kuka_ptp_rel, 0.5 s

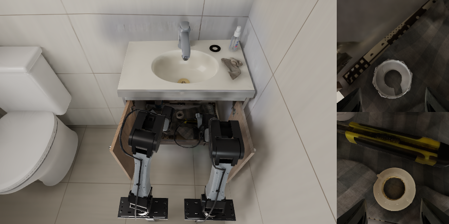R joints -2 112 44 13 -7 -9, 406 -130 369, 58 11 -81, 18 -98 0, 54. L joints -13 121 62 -8 -33 -51, 424 136 372, 43 46 -77, 71 -70 -2, 64. Camera -114 13 1293, 57 3 -82, 3 -100 -2

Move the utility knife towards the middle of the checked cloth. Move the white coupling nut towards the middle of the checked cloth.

R: PTP_REL {A1 0.28, A2 4.48, A3 3.14, A4 1.26, A5 0.26, A6 0.08}
R: GRIP(61.9)
L: PTP_REL {A1 1.90, A2 2.67, A3 0.82, A4 2.90, A5 0.72, A6 2.02}
L: GRIP(63.7)
